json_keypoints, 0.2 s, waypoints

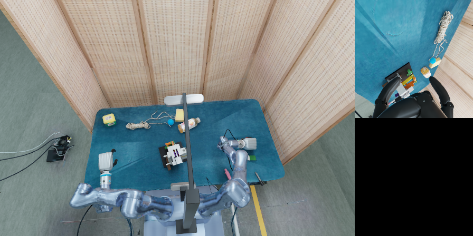R 465 -495 57, 87 -6 -49, -6 -100 0, 32, tips -32 98 113, -52 122 134, -52 87 95, -55 85 65, -70 83 53. L 332 409 206, 53 -50 -69, 82 7 57, 47, tips 24 95 123, 45 130 140, 38 76 82, 48 74 63, 62 70 51. Camera -181 36 1406, 54 -2 -84, -6 -100 -1
{"right": {"points": [361.2, -487.7, 116.6, 467.0, -468.6, 57.3, 463.7, -520.5, 57.5], "thumb": [-31.8, 98.1, 112.8], "index": [-51.6, 122.0, 134.4], "middle": [-52.4, 86.8, 94.9], "ring": [-55.1, 84.6, 64.8], "little": [-70.4, 82.7, 53.1]}, "left": {"points": [268.8, 468.3, 288.7, 359.8, 411.3, 225.5, 304.8, 406.4, 186.7], "thumb": [24.1, 95.3, 122.8], "index": [44.9, 130.0, 140.3], "middle": [38.2, 75.8, 82.4], "ring": [48.3, 74.5, 63.2], "little": [62.4, 70.3, 51.2]}}

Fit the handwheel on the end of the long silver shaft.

{"right": {"points": [361.3, -487.9, 116.8, 467.2, -465.3, 57.4, 463.5, -523.9, 57.4], "thumb": [-31.6, 98.3, 112.4], "index": [-51.5, 121.5, 134.2]}, "left": {"points": [268.5, 467.6, 289.4, 361.5, 410.7, 227.6, 302.3, 405.4, 185.9], "thumb": [23.5, 96.5, 121.1], "index": [44.8, 128.8, 140.1], "little": [62.3, 70.3, 51.1]}}
